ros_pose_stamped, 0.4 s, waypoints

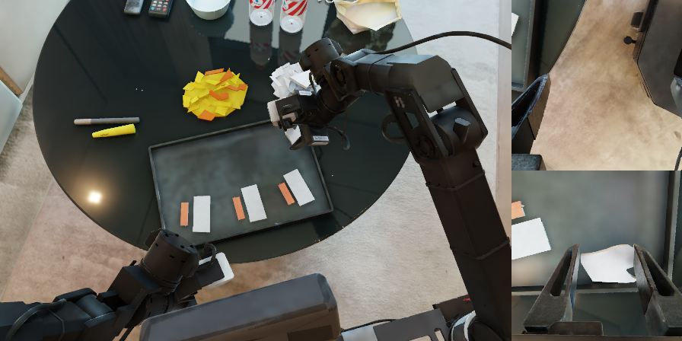R 436 -158 58, 2 46 -89, 100 -4 0, 43. L 174 91 102, 7 -34 -94, -98 -20 0, 99. Camera 103 6 819, 34 -9 -94, -25 -97 0
right_pose: {position: {x: 0.4357, y: -0.1577, z: 0.0580}, orientation: {x: -0.700, y: -0.673, z: -0.170, w: 0.165}}
right_gripper: {position: 0.0429}
left_pose: {position: {x: 0.1743, y: 0.0909, z: 0.1022}, orientation: {x: 0.762, y: -0.623, z: 0.137, w: 0.112}}
left_gripper: {position: 0.0990}

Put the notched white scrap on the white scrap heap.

right_pose: {position: {x: 0.4957, y: -0.1854, z: 0.0887}, orientation: {x: -0.823, y: -0.508, z: -0.216, w: 0.131}}
right_gripper: {position: 0.0000}
left_pose: {position: {x: 0.1744, y: 0.0907, z: 0.1022}, orientation: {x: 0.761, y: -0.623, z: 0.138, w: 0.113}}
left_gripper: {position: 0.0995}
